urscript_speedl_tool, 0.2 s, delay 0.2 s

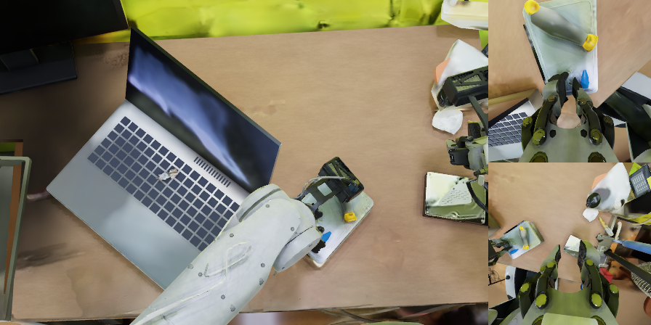R 339 886 341, -16 86 48, 95 0 31, 33. L 115 1026 238, 29 93 22, 62 -1 -79, 6. Camera 1085, 0 94 33, 100 0 0

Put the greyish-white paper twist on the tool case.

speedl(in_tool([0.000, 0.000, 0.000, 0.00, 0.00, 0.00]), a=5) # right
rq_move(185) # right
speedl(in_tool([-0.005, -0.006, -0.097, -0.01, -0.01, 0.01]), a=5) # left
rq_move(195) # left
